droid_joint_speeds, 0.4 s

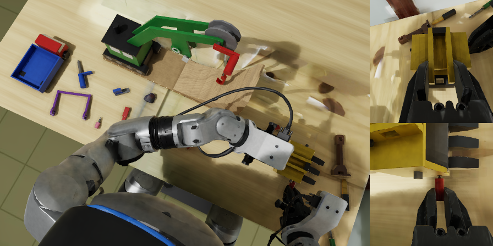R joints 35 -49 1 -28 61 23 -4, 199 -225 46, 74 19 -65, 4 -97 -23, 10. L joints -44 7 -50 5 -8 35 -37, 249 -165 108, 10 -87 -48, -98 0 -20, 28. Camera 107 -5 712, 19 9 -98, 43 -90 0

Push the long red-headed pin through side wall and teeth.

[-0.11, -0.01, 0.00, 0.04, 0.01, 0.03, 0.01, 1.00, -0.01, 0.00, 0.00, 0.02, -0.02, -0.03, -0.01, 0.79]
